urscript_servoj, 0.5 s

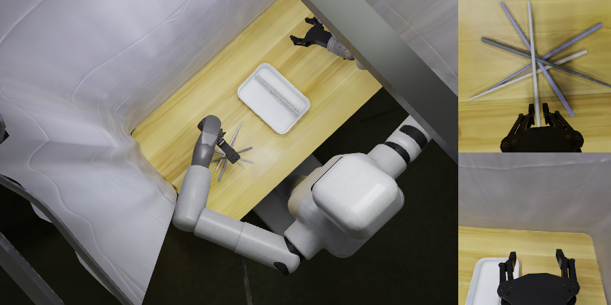R joints -9 65 14 -127 92 51 -35, 471 -325 332, 81 8 -58, 12 -99 2, 72. L joints -85 27 119 -78 14 -34 -56, 405 134 49, -11 0 -99, -1 100 0, 15. Camera 295 177 1457, 3 -3 -100, -68 -73 0
servoj([-0.1590, 1.1299, 0.2502, -2.2139, 1.6040, 0.8896, -0.6151]) # right
rq_move(0) # right
servoj([-1.4771, 0.4642, 2.0793, -1.3658, 0.2395, -0.5893, -0.9773]) # left
rq_move(201) # left

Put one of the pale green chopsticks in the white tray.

servoj([-1.4141, 0.4277, 2.0932, -1.3000, 0.2926, -0.5839, -0.9206]) # left
rq_move(200) # left
